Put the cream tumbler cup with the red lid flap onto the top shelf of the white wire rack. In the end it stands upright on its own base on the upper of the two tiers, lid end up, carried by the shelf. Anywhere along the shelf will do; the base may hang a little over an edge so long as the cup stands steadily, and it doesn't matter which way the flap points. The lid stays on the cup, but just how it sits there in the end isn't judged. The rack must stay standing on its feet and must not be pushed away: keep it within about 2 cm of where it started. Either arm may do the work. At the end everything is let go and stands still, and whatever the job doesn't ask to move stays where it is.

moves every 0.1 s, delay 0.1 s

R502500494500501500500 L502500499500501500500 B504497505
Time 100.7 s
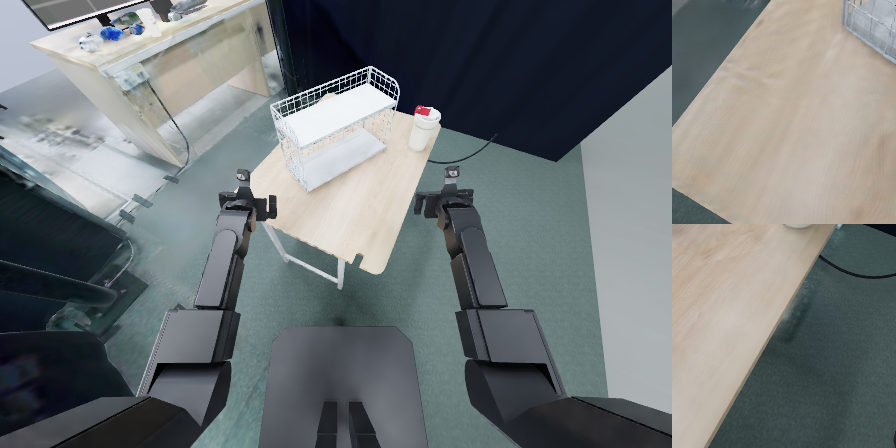C560 R579624348510552585599487496099e584604230 L444627348491554584599515501099e437603230

R505500487500502500500 L504497499501502500500 B508494510
R506500482500503500500 L505498497 B512491514
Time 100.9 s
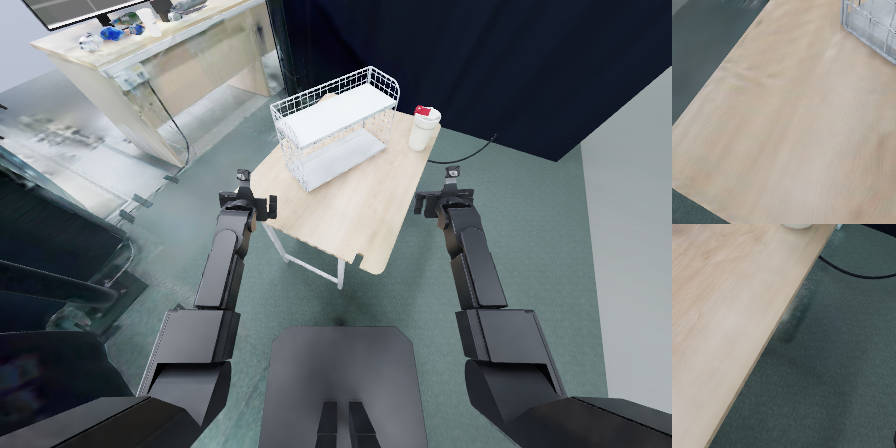C560 R579624348510552585599487496099e584604230 L444627348491554584599515501100e437603230

R508503479499504500500 L505499495500502501500 B515489517
R509501481500504500500 L507499494500503500500 B516488517
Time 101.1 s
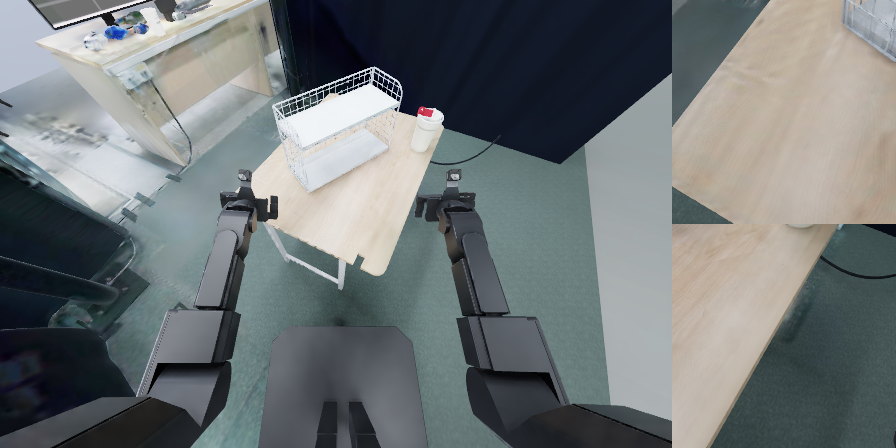C560 R580624345511552584599487495099e584604227 L445627348492554584599515500100e437603230

R509499481501503500500 L507497494501503500500 B517487517
R508500480500503500500 L505497494501503501500 B517487517
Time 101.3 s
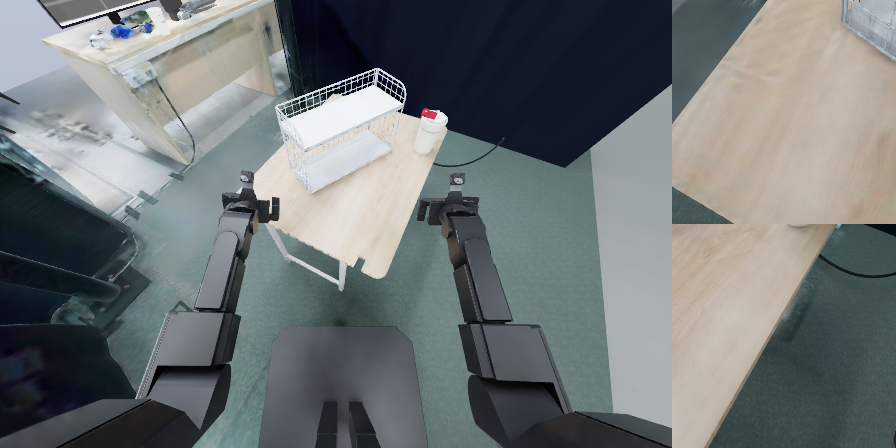C560 R579626345512552584599487494099e583607227 L444630348492554584599515499100e436606231

R508501480500504500500 L506498494501503500500 B517487517
R508500481500504500500 L505498494501503500500 B517487518
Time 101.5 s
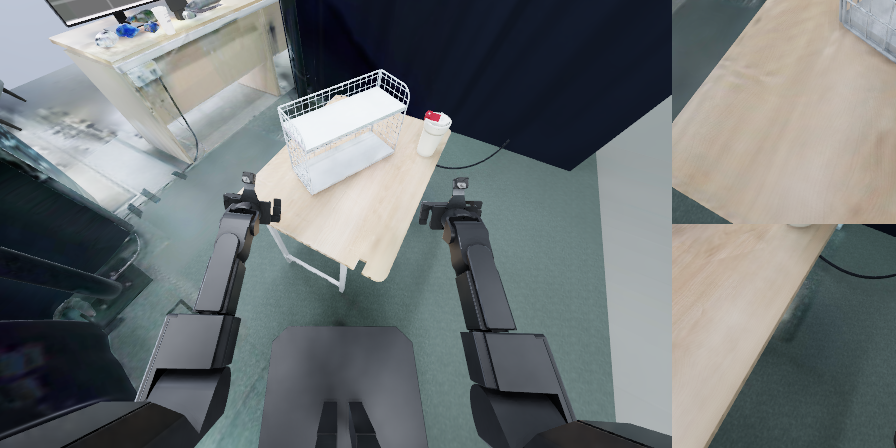C561 R578627335513552584599487493099e581607217 L443630340494554584599515497100e434606223

R507500480500503500500 L504497494500503501500 B516487518
R506501479500503500500 L504497494 B516487518
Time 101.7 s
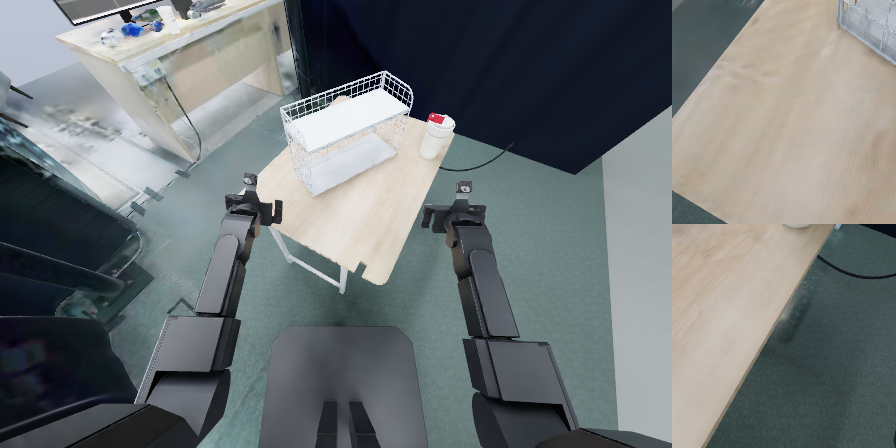C560 R576629343515552584599487490099e577610225 L442633352496554584599515495100e430609235

R506501479500504500500 L502497494501503501500 B516487517
R506501480500504500500 L502498494501503501500 B516488517
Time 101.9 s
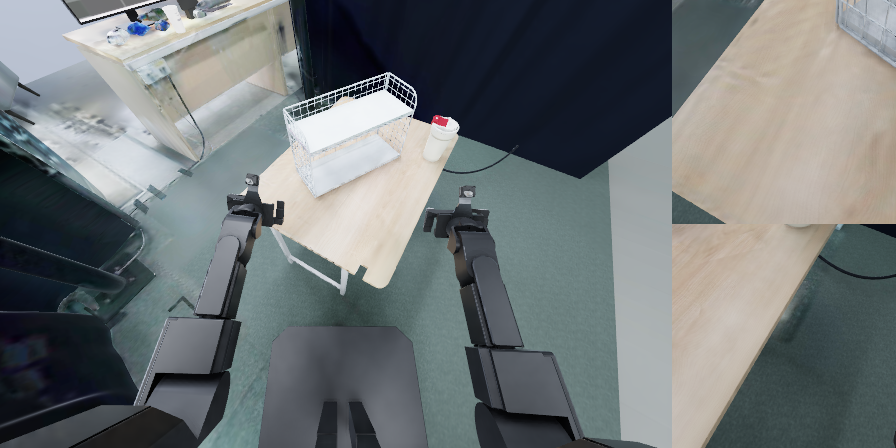C560 R577630339517552584598487489099e577609222 L443633351498554584599515493100e430609234

R504500480500504501500 L501498493 B517488517
R506500480500504500500 L502497494501503501500 B517488517
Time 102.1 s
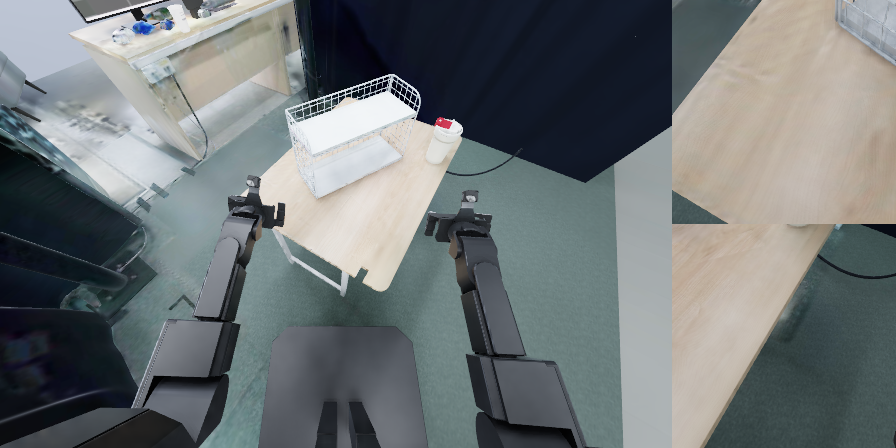C560 R580627334518552583598487487099e579607216 L446631347499555584599515492100e432607230

R505500480500503500500 L503496494501503501500 B517487517
R505501480500503500500 L502498493500503501500 B517487517
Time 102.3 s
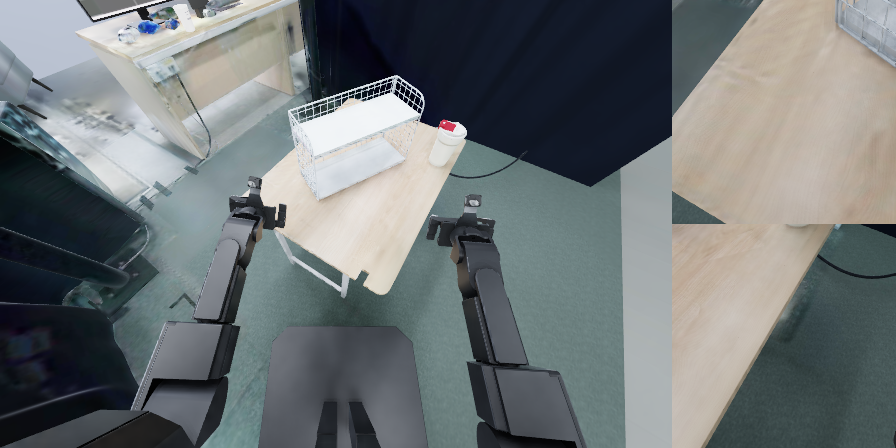C560 R580625334520552583598487485099e577605216 L447628350501554584598515490100e431605233

R506500479500504501500 L502497493501503501500 B516487517
R505500479500504501500 L502497494 B516487518
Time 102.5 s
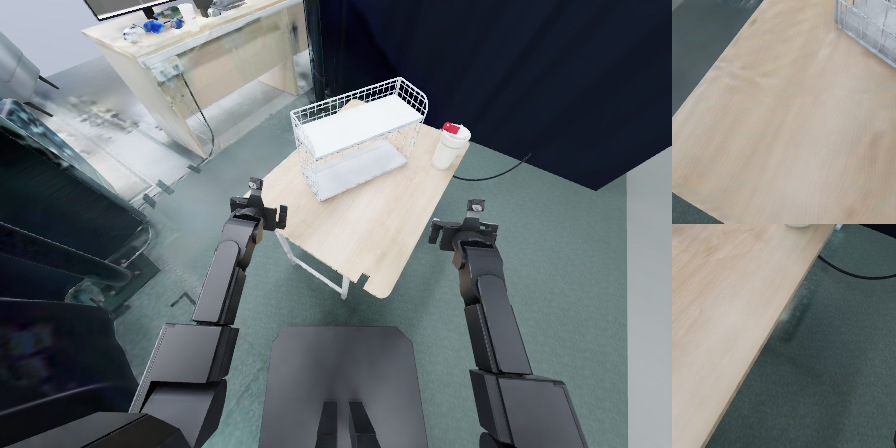C560 R579626324522552583598487482099e573605207 L446629344503554584598515487100e427606228

R505500479500504500500 L502498493501502501500 B516487518
R504501479500504500500 L503498493501503501500 B516487518
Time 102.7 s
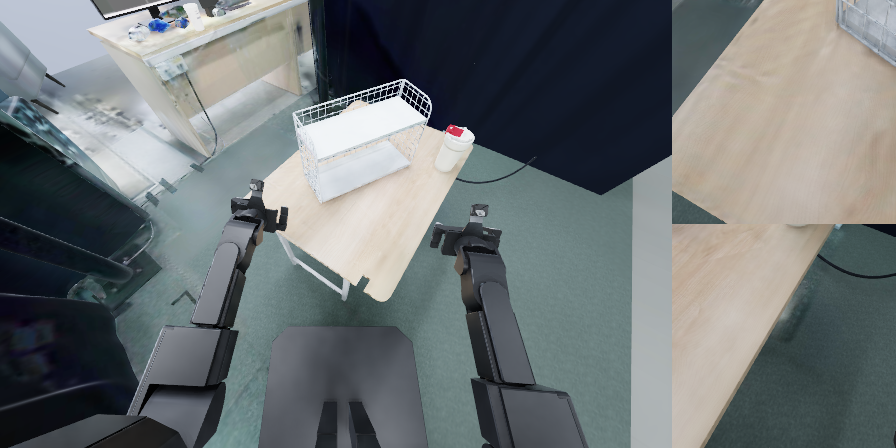C560 R579626321523552582597487480099e572605204 L447629343504554584598515485100e427605227

R504500479500504500500 L502498493500503501500 B517487517
R505500480500503500500 L501497494500503501500 B517487517
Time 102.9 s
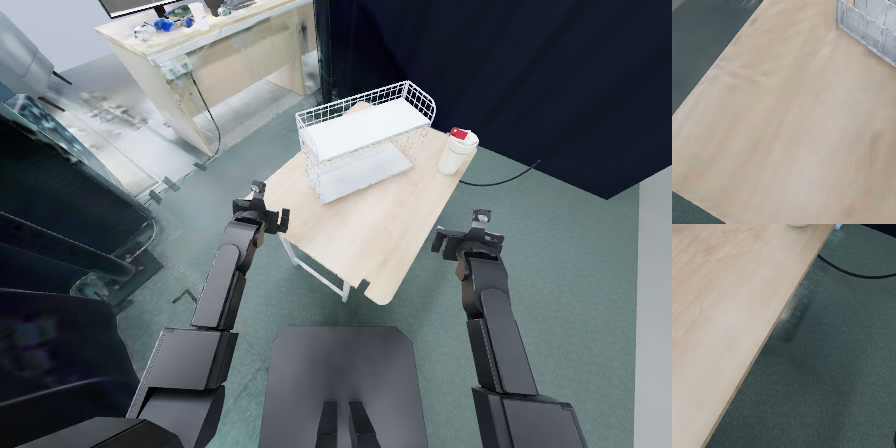C560 R585628322524552582597487479099e578606206 L454631346505554584598514484100e433607230

R505500480500503500500 L502496494501503501500 B517487517
R506500479499504500500 L502497493501503501500 B517487517
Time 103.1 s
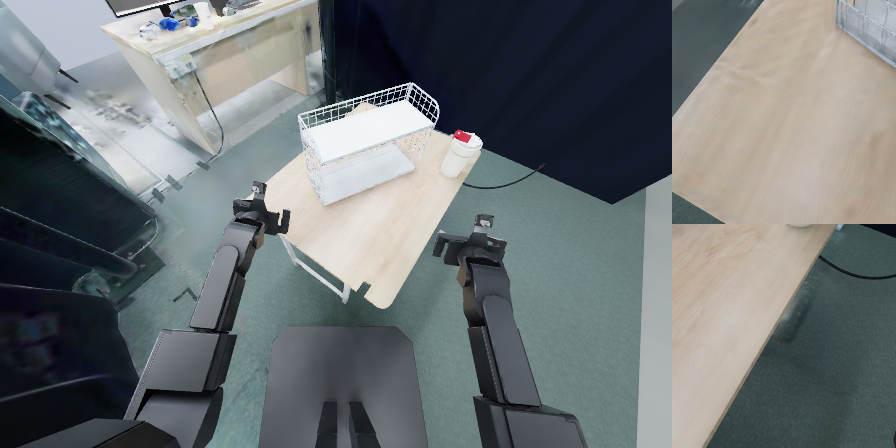C560 R585628317525552582597487479099e578605200 L454631342506554584598515483100e433607226

R504500479500504501500 L502499492500503501500 B516487517
R504500479500504500500 L502498493 B516487517
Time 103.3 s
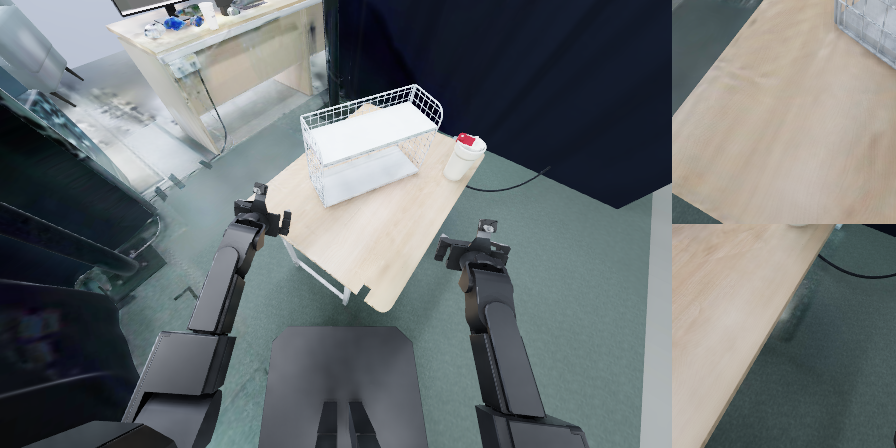C560 R584629310526552581596487477099e575606194 L453632338508554584597515481100e430608222

R504501478499504500500 L502497494501503501500 B516487518
R504500479500504500500 L503497493501503501500 B516487518
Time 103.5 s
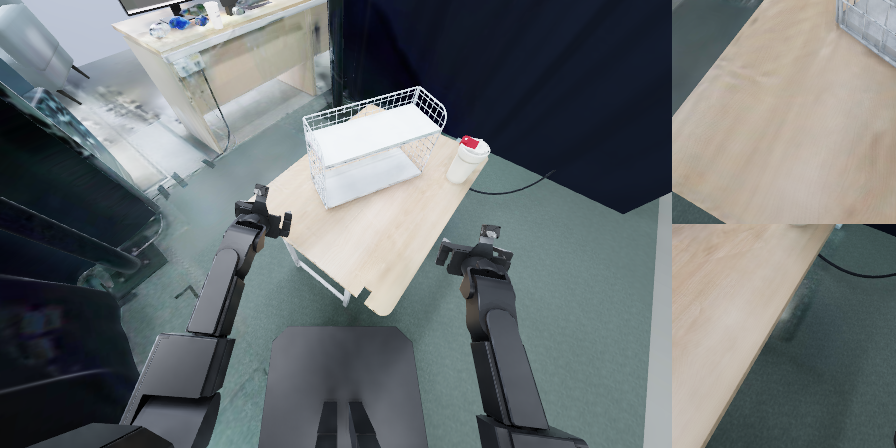C560 R586627311527552581596487476099e576603195 L455630341509554583597515480100e432606225

R505499479500504500500 L501498492501503501500 B516487518
R504500478500504500500 L502498492501503501500 B516487517
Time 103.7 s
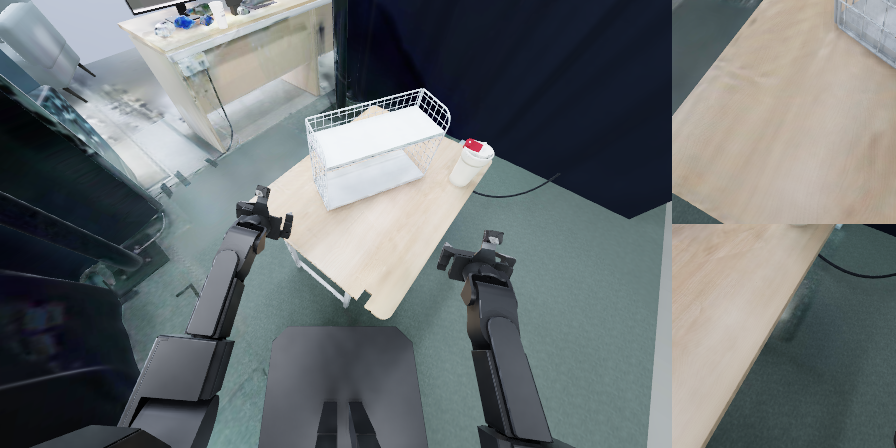C560 R585628305530552580595488473099e572603189 L455631339512554583596515477100e429607223

R504499478500504500500 L502498493 B516487517
R504500478499504500500 L502497493500503501500 B516487517
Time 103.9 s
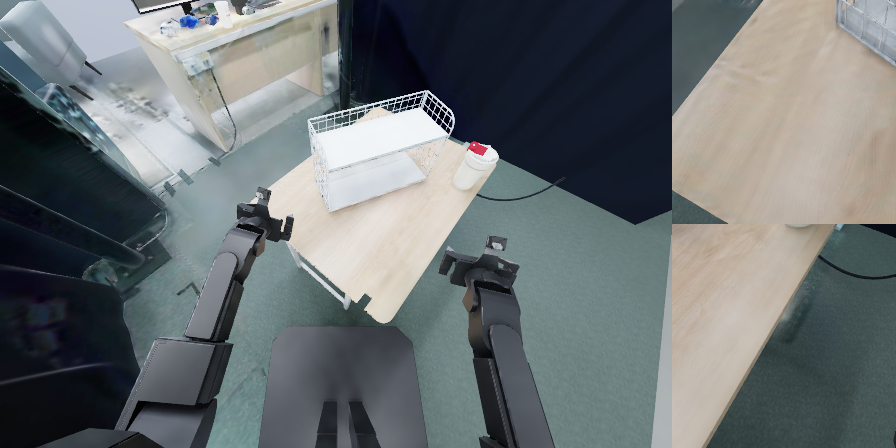C559 R580627308531552580595488471099e567600192 L451630342512554583596515476100e424605227

R504499479500504500500 L503497493501503501500 B517487517
R504499479500504499500 L501497493501503501500 B517487517
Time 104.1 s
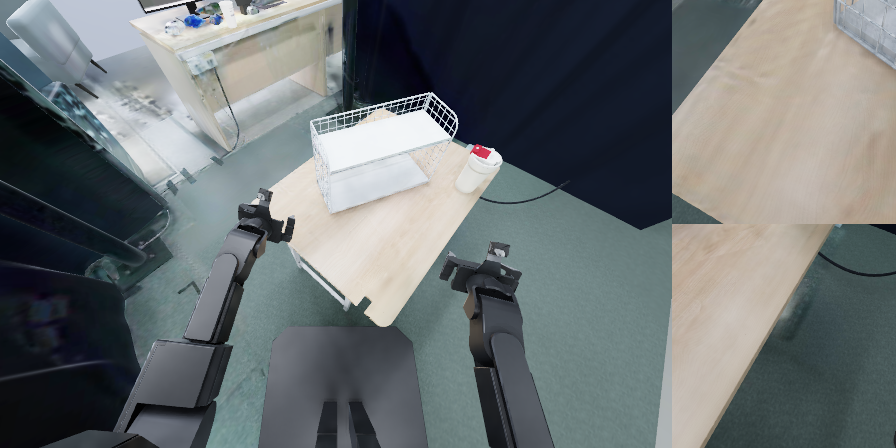C560 R582630299532552579595488470099e567602184 L453633336514554583596515475100e426608221

R503500478499504500500 L502499492500503501500 B517487517
R504500478499504500500 L501497493501503501500 B516487517
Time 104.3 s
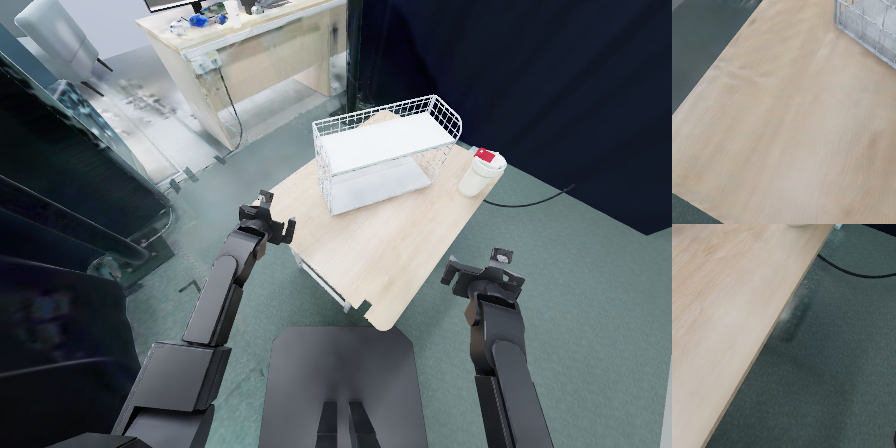C560 R582627297534552578594488468099e566598182 L454630336515554583595515473100e425605222

R504499479500504500500 L502497493501503501500 B516487518
R503500478500504500500 L502498492 B516487517
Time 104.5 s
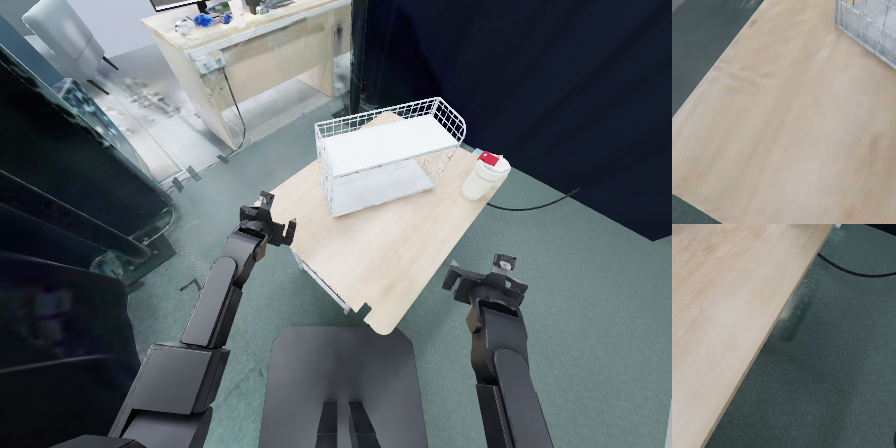C560 R592628293536552578593487466099e573598179 L465631336518554582594515470100e433606222

R502500478500504500500 L502498492500503501500 B516488517
R503500485 L501498494 B512490512
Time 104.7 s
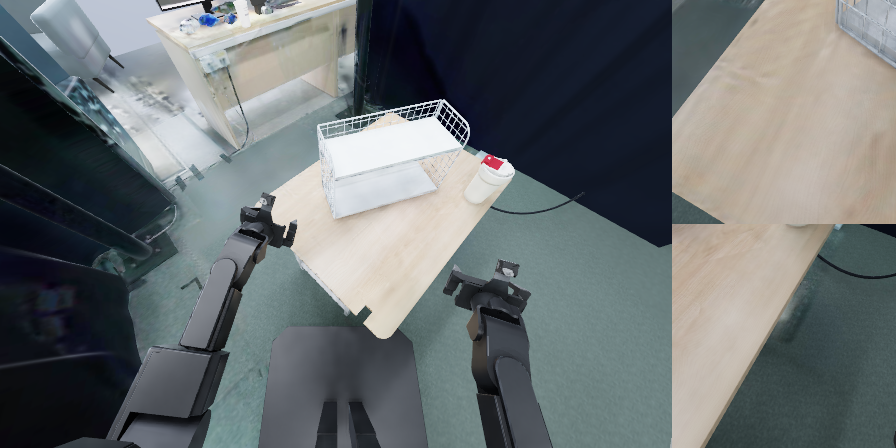C560 R592628290537552577592488464099e572596176 L466631335519554582594515469100e433606222

R503500492 L498497497 B508493508
R503498496 L497497498 B505496504
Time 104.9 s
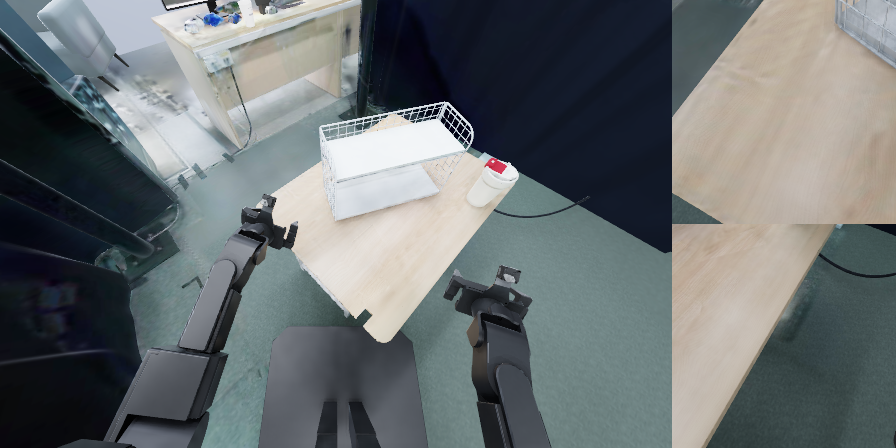C560 R588626286537552577593488464099e567594172 L461629331519554582594515469100e429604217

R503499496 L497497498
R503499496 L497498498
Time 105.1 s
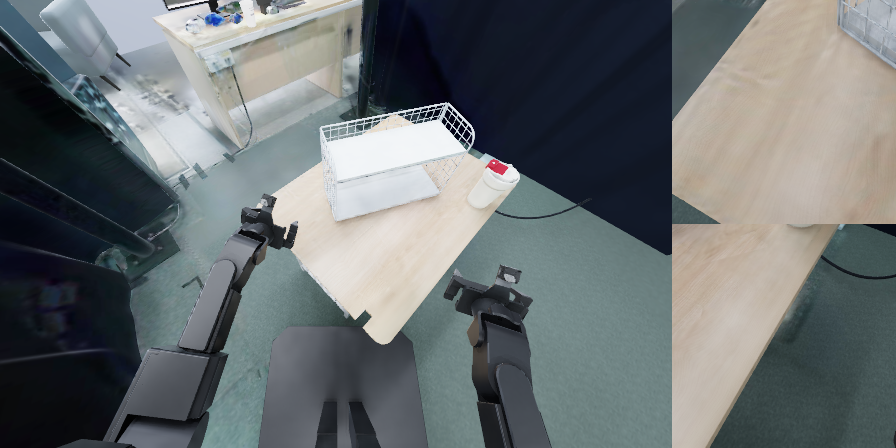C560 R588626285537552577592488464099e567594172 L461629330519554582594515468100e428604217

R503499496 L497498498
R502500496 L498499498
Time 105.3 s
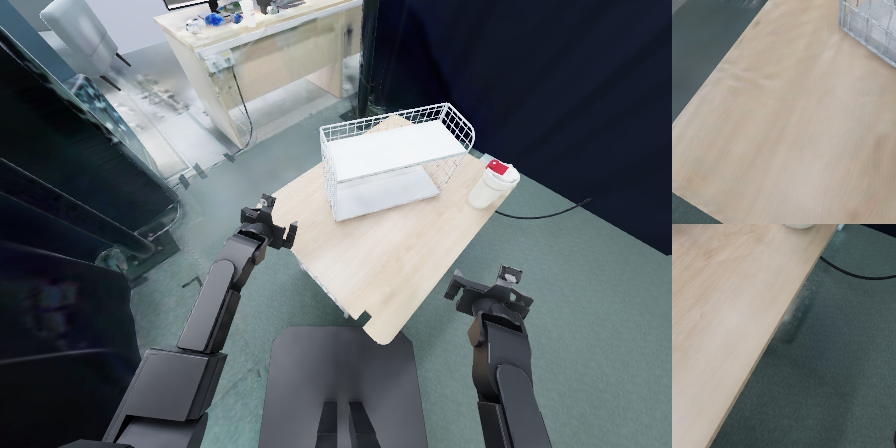C560 R588626285538552577592488463099e567593171 L461629330519554582594515468100e428603217

R500500497
hold
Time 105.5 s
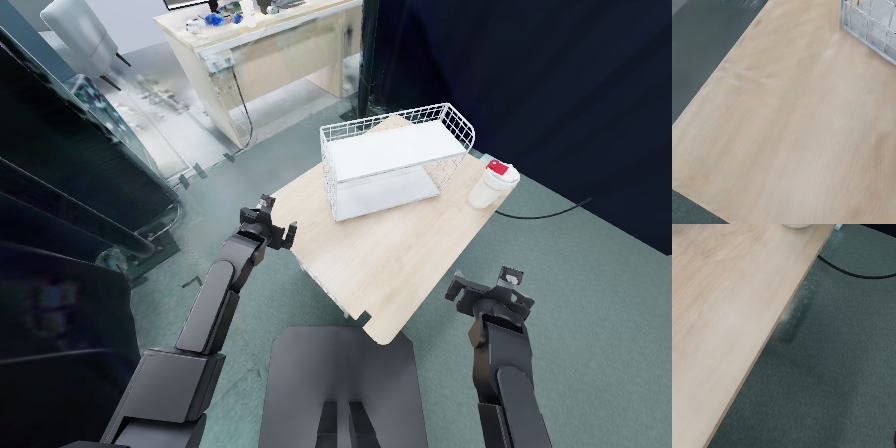C560 R588626284538552577592488463099e566593171 L461628330519554582594516468100e428603216

hold
hold
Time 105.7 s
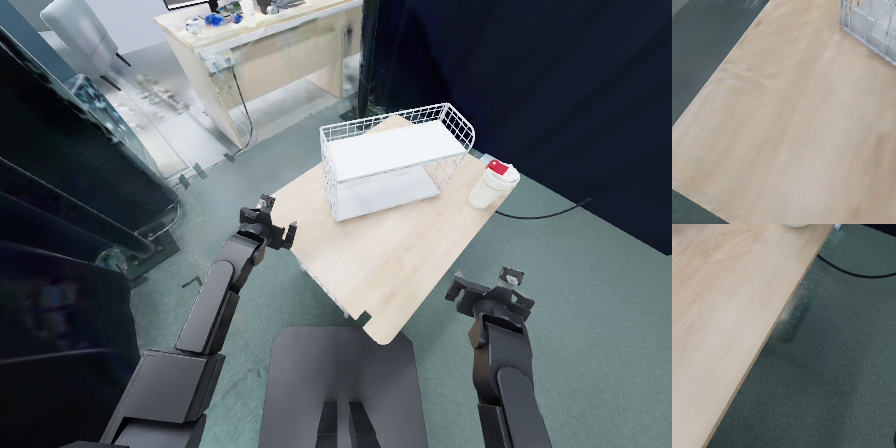C560 R588626284538552577592488463099e566593171 L461628330519554582593516468100e428603216

hold
R508501514502500499500
R515502528506501499500
R526503550511502499500
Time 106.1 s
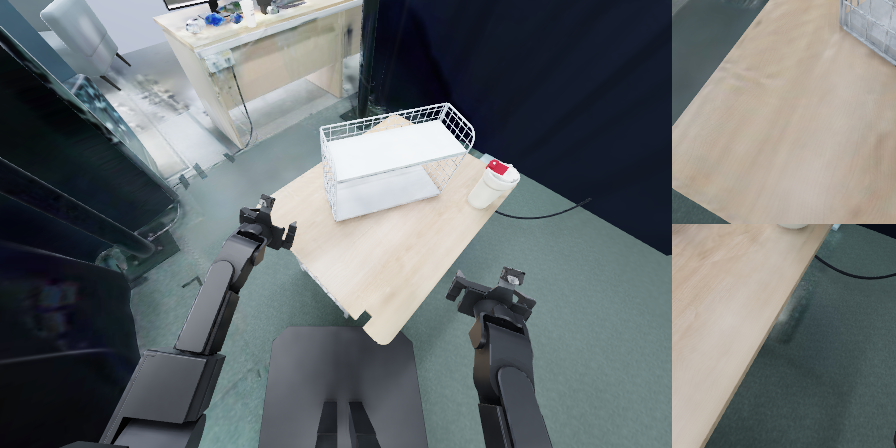C560 R589626285539551577592488462099e567594172 L461628330519554582593516468100e427603216

R532504564513502498500
R537506568512502497500
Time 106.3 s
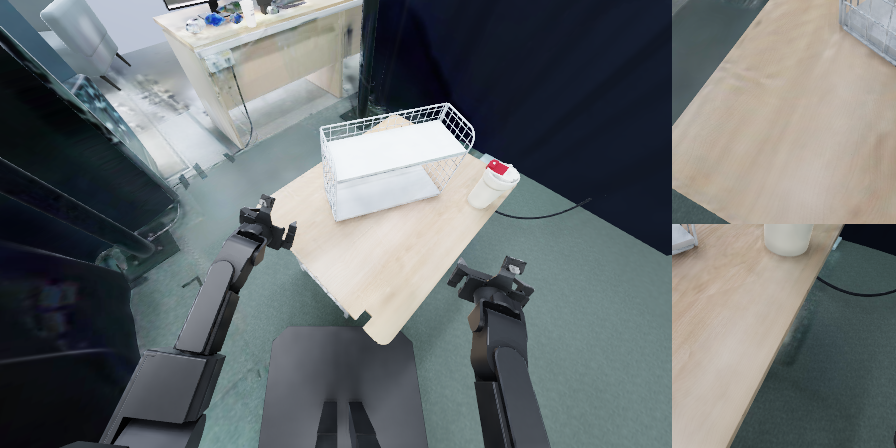C560 R594626295540543581591491459099e568598180 L461628330519554582593516468100e427603216

R536509565511502498500e524518562
R536510564511503498500
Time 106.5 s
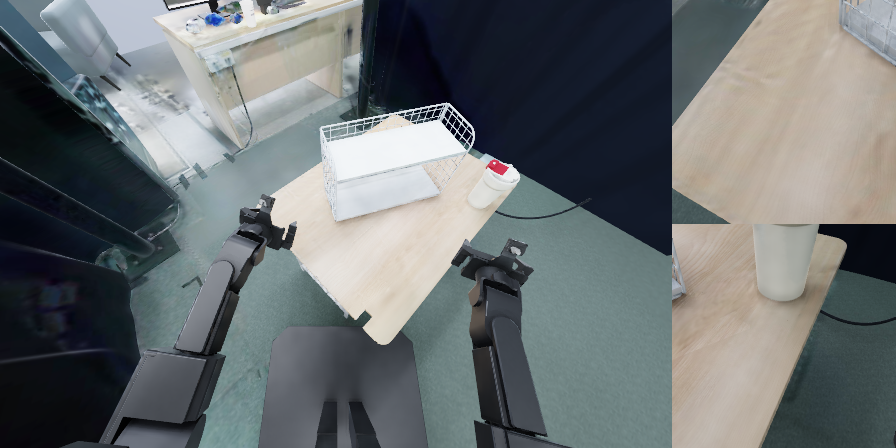C560 R601626308542534584590494457099e572602191 L461628330519554582593516468100e427603216

R536510563511503497500
R531510556509503499500
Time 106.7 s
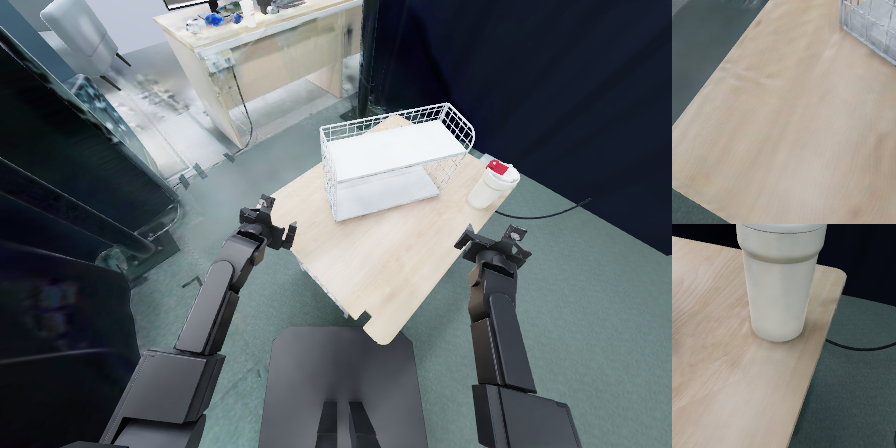C560 R607627320545525586589496455099e576605203 L461628330519554582593516468100e427603216

R528511548507502499500
R522509534505501499500
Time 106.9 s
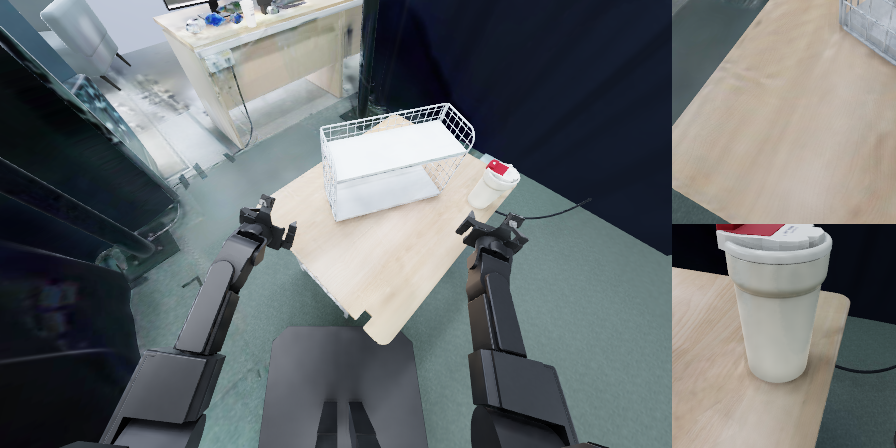C560 R612628330546518587588499453099e578606213 L461628330519554582593516468100e427603216

R518508525502501500500
R512503514
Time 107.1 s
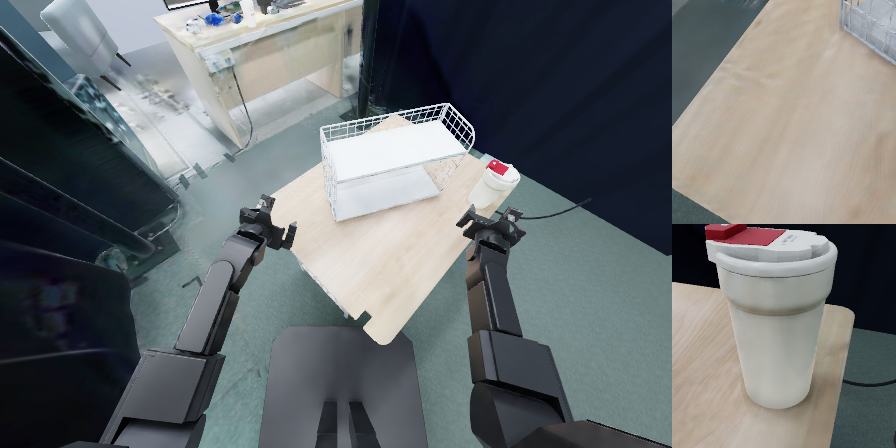C560 R615630335547515587588500453099e579606219 L461628330519554582593516468100e427603216

R507499509
R505496506
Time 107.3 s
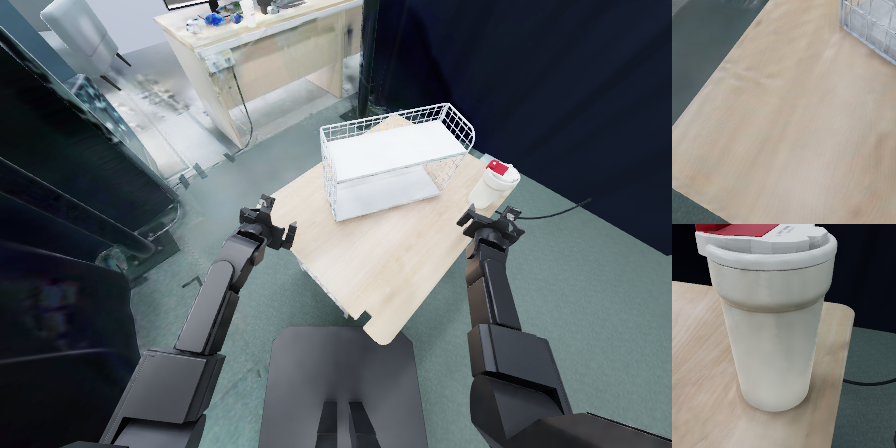C560 R616631337547516587588500452099e580606221 L461628330519554582593516468100e427603216

R505495506
R505495506
R505495506
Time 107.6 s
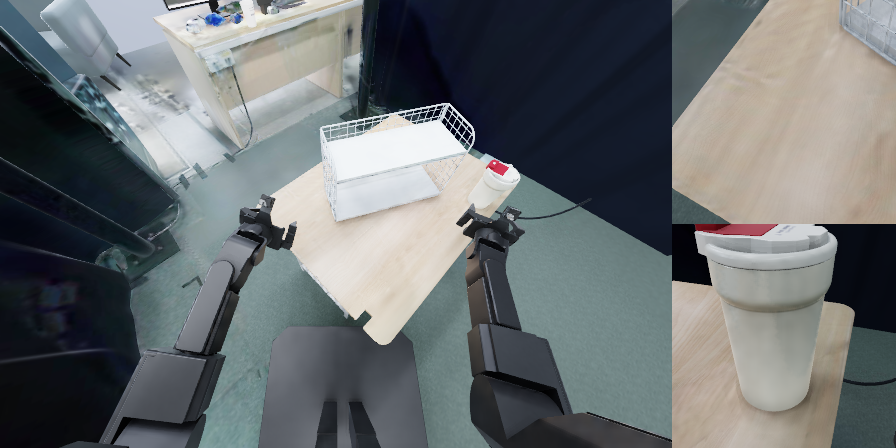C560 R616631337547516587588500452099e580606221 L461628330519554582593516468100e427603216

R504495506
R502497504
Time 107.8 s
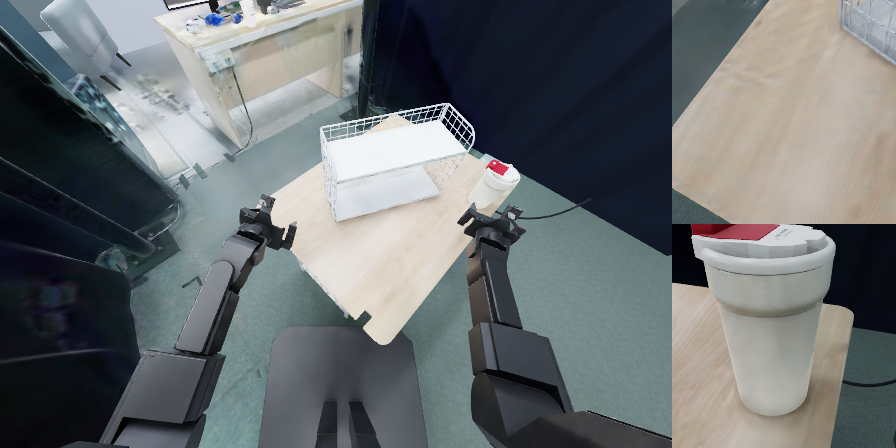C560 R617631337547515587588500452099e581606222 L461628330519554582593516468100e427603216

hold
hold
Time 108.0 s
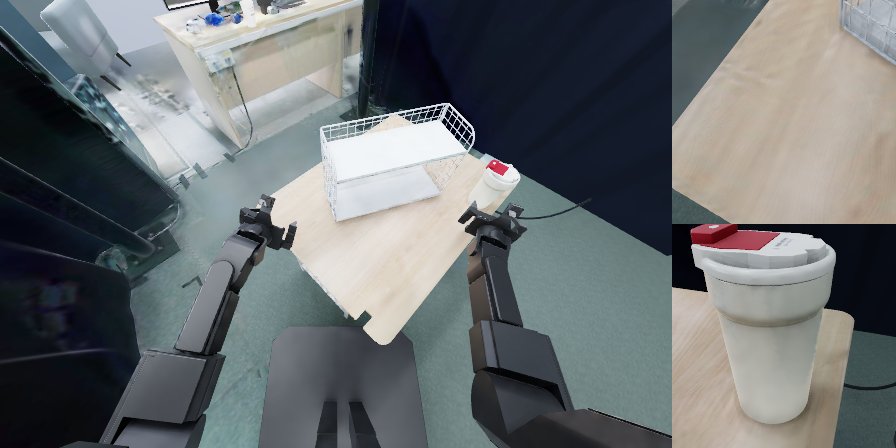C560 R617630338547515587588500452099e581606222 L461628330519554582593516468100e427603216

hold
hold
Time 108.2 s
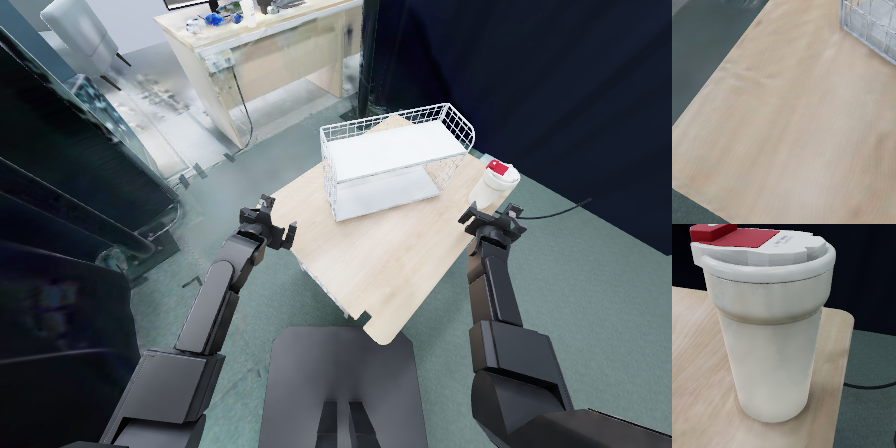C560 R617630338547515587588500452099e581606223 L461628330519554582593516468100e427603216

hold
R506501516
R512502532501500499500
R520502549
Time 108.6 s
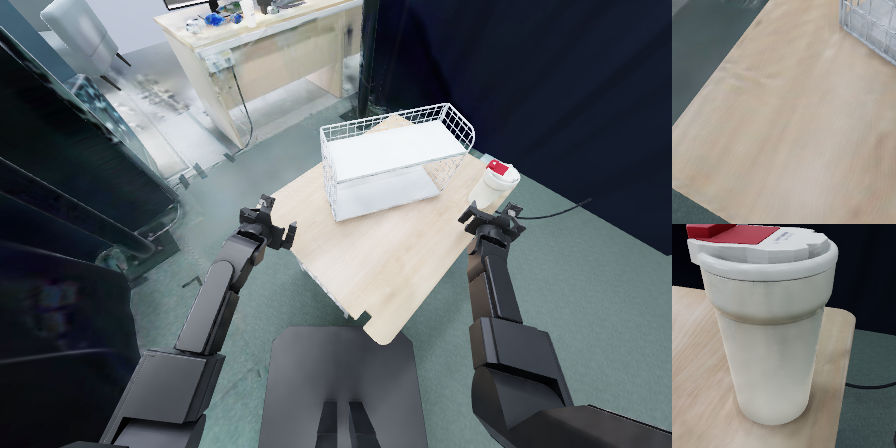C560 R619631341547514587588500452099e582605226 L461628330519554582593516468100e427603216

R523507555
R520514544
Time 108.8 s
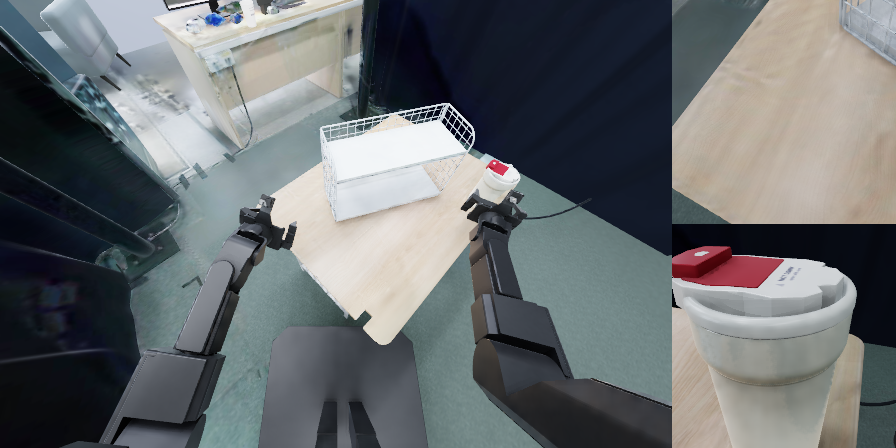C560 R624629352548511587588501452099e585603237 L461628330519554582593516468100e427603216

R515517532497500501500
R507518517496499501500
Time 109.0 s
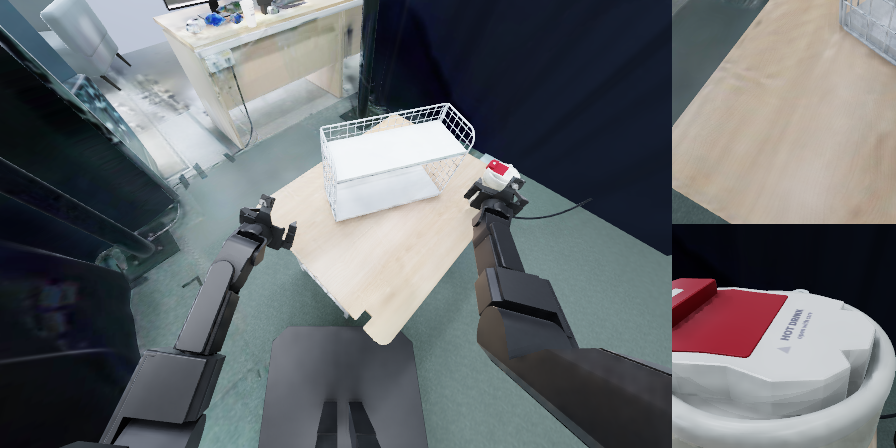C560 R629629361548510587587501451099e588599248 L461628330519554582593516468100e427603216

R503516510496499500500
R499508504498499499460
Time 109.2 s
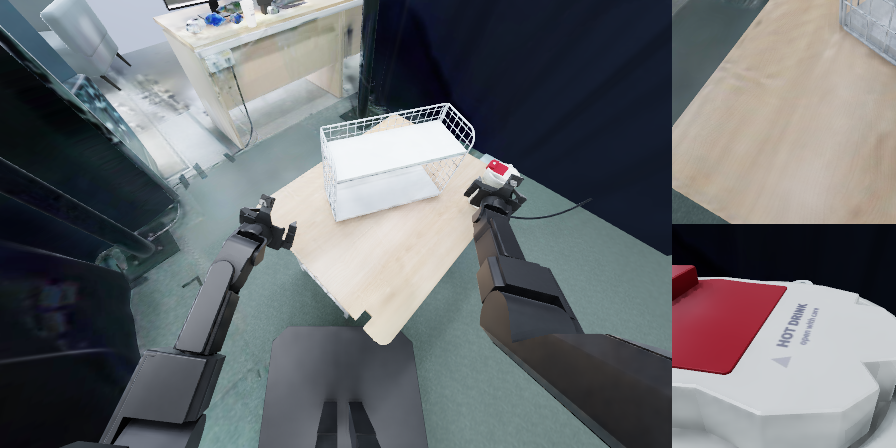C560 R630632364548512587587501451099e590597253 L461628330519554582593516468100e427603216

R497505502498499500460
R496502501499499500460
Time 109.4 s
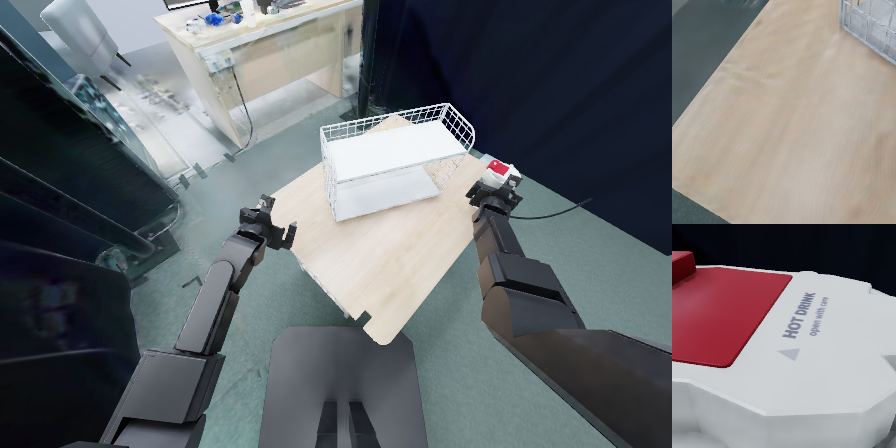C560 R631633365548513587587500452082e591596254 L461628330519554582593516468100e427603216

R497502500499499500460
R496502500499499499460
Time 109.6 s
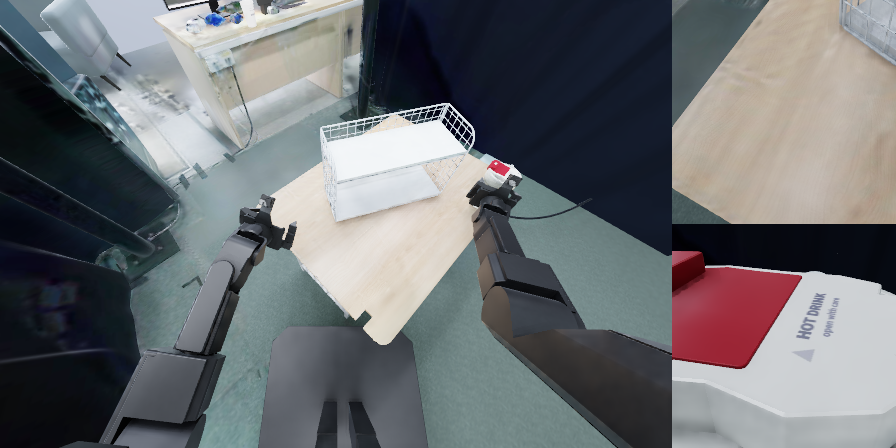C560 R631633365548513587588500452079e591596254 L461628330519554582593516468100e427603216

R497502500499500499460
R496502500
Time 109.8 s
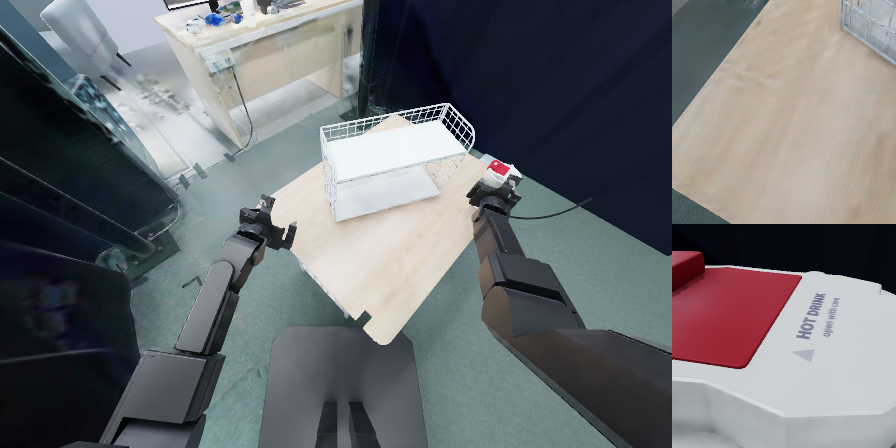C560 R631633365548513587588500452079e591596254 L461628330519554582593516468100e427603216

R497502500
R497502500
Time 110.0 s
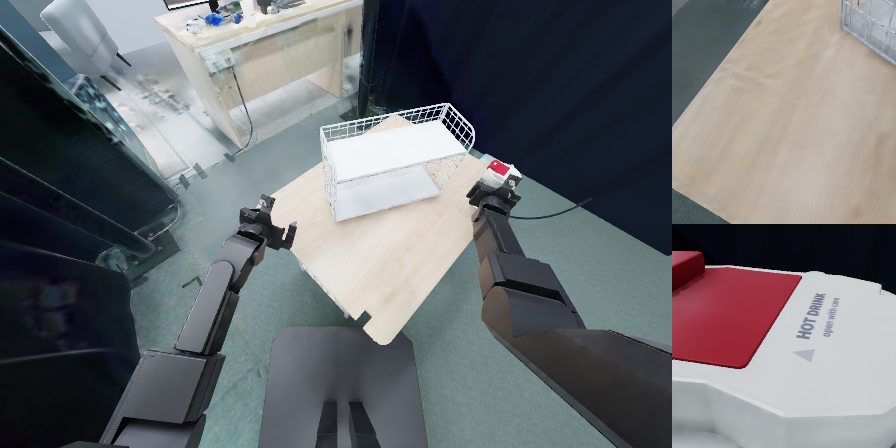C560 R631633365548513587588500452079e591596254 L461628330519554582593516468100e427603216

R497502500
R498502500
hold
R496488497
R493475494
R484453487503497499490
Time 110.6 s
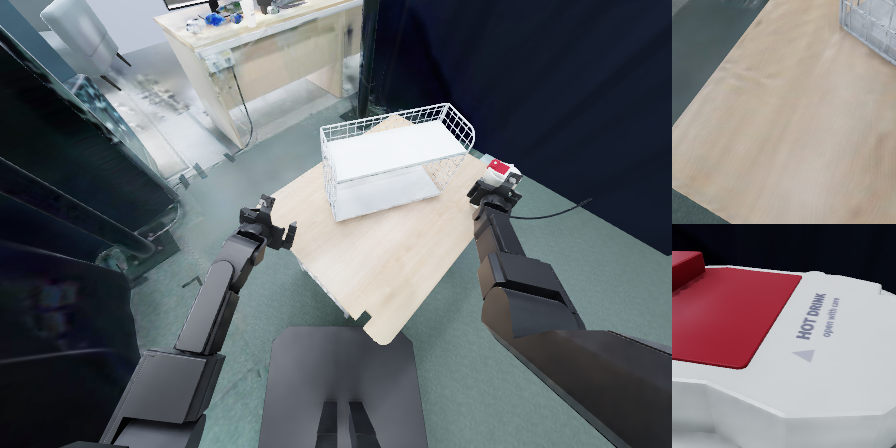C560 R630632364548517586587499451079e590597252 L461628330519554582593516468100e427603216

R477436485505495499490
R472419486508493498490
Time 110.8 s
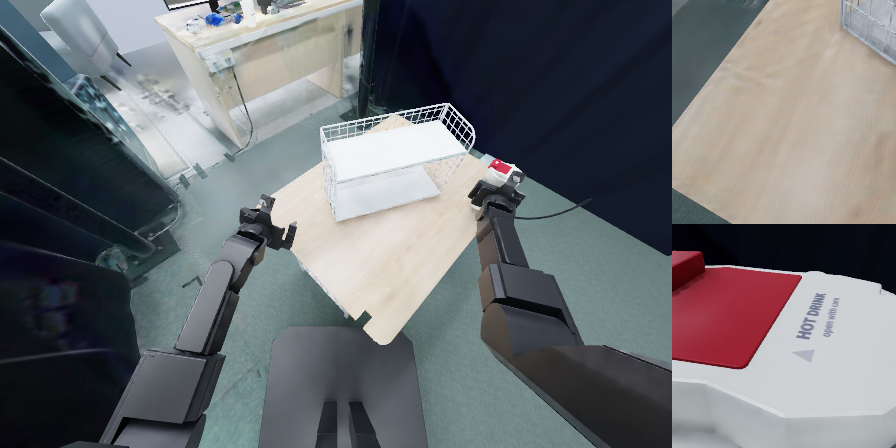C560 R627628360546521586588498453079e589600246 L461628330519554582593516468100e427603216

R469414487508492498490
R463416487509491497490
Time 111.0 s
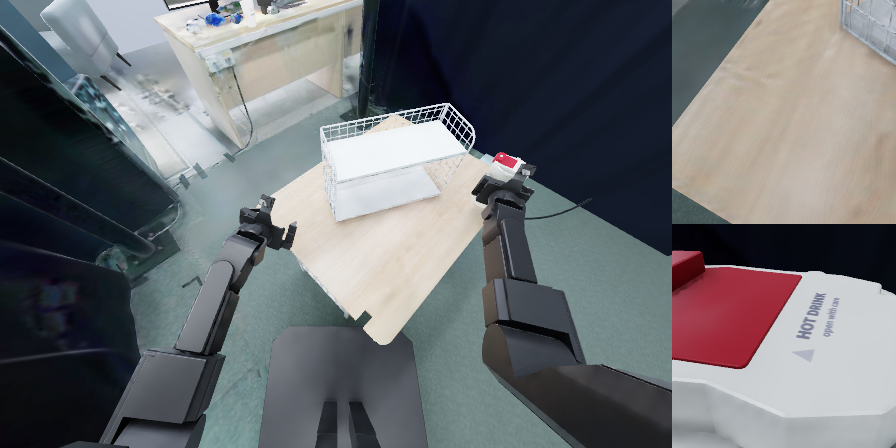C560 R622616357542521588590499457079e589602239 L461628330519554582593516468100e427603216

R460421486508491498490
R455431486506491499490
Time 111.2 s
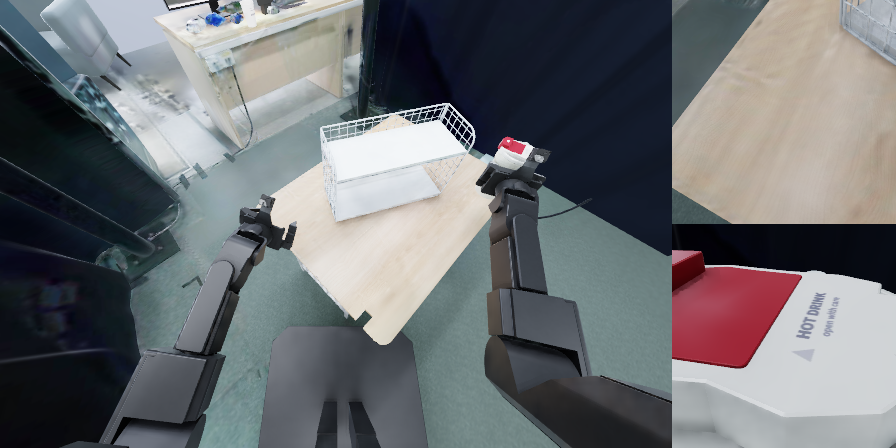C560 R615602355538519591592499462079e589602235 L461628330519554582593516468100e427603216

R450433488506491498490
R443439496506491499490
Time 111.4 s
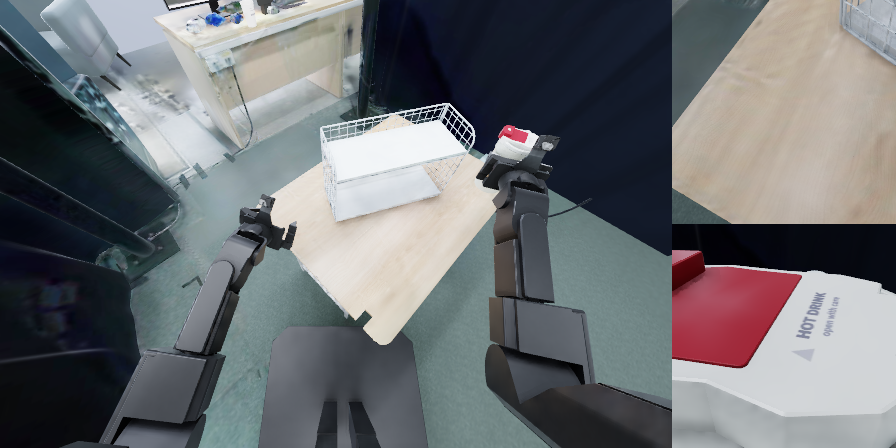C560 R607592352532519593594499467079e588603233 L461628330519554582593516468100e427603216

R439445503507491500490
R438458517505491501490
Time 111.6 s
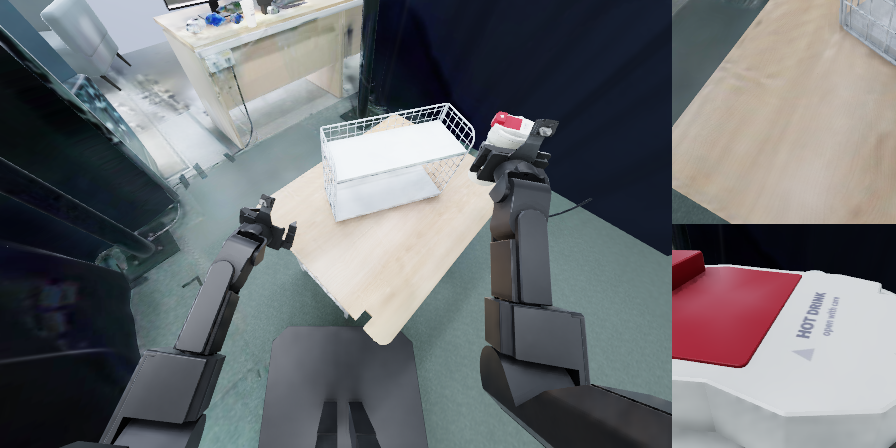C560 R596584351527519594596498473079e586603234 L461628330519554582593516468100e427603216

R438460530506491501490
R444472542506492501490
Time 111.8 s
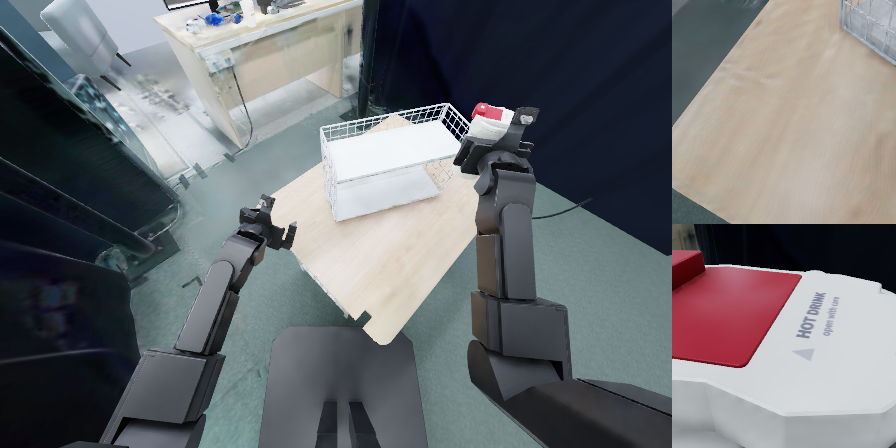C560 R584579355521518596598498479079e582604239 L461628330519554582593516468100e427603216

R450490549504493501490
R463507548501496501490
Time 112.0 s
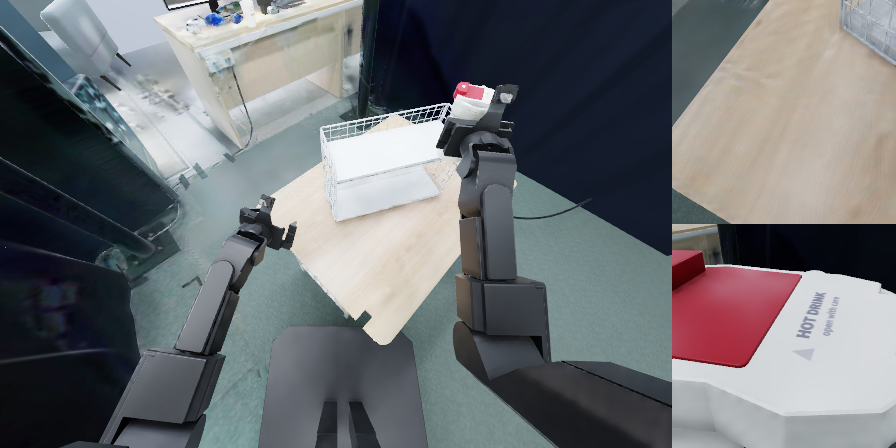C560 R573574363516514598599499484079e577603248 L461628330519554582593516468100e427603216

R472513544
R484512531
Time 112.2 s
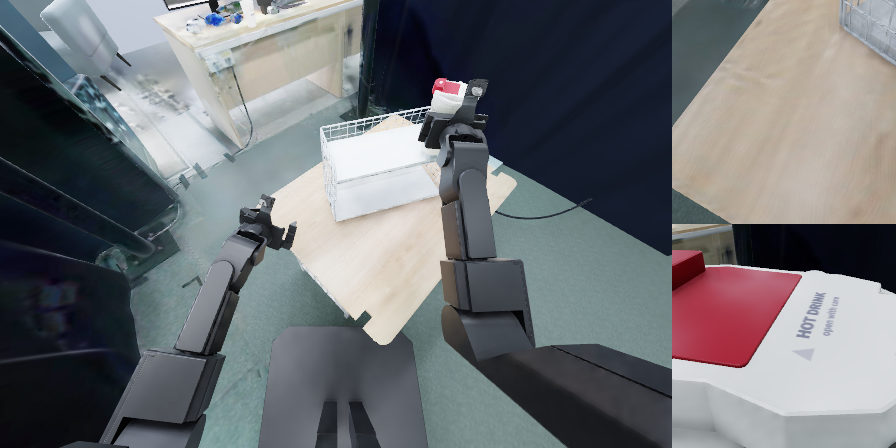C560 R566578372514515598599499486079e573601255 L461628330519554582593516468100e427603216

R489510522
R495504511
